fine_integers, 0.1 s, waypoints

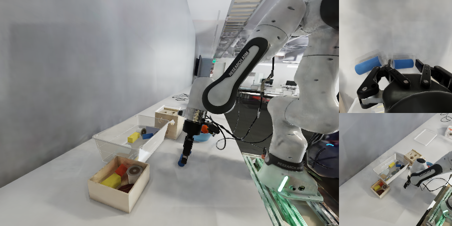R 405 122 21, 10 24 -97, -6 97 23, 74. Camera 358 622 366, 24 -93 -28, -96 -27 8
40485,12239,2070,-807,30164,3601,7365

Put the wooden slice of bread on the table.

40422,12242,5931,-656,30249,3746,7277
